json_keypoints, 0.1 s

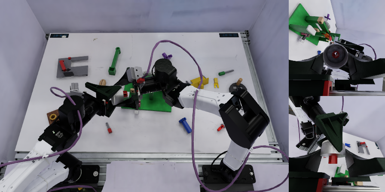R 242 122 243, -20 98 -2, 96 20 18, 72. L 245 126 245, 84 -46 -29, 24 -16 96, 72. Camera -155 3 955, 48 2 -88, 0 -100 -2
{"right": {"points": [266.5, 4.7, 246.1, 198.1, 113.0, 234.9, 286.6, 131.5, 251.5]}, "left": {"points": [144.3, 181.3, 278.8, 256.1, 118.7, 288.6, 234.2, 133.3, 200.5]}}

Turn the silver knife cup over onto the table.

{"right": {"points": [266.5, 4.7, 246.1, 217.9, 117.1, 238.6, 266.8, 127.4, 247.8]}, "left": {"points": [144.3, 181.3, 278.8, 257.5, 117.8, 294.2, 232.8, 134.2, 194.9]}}
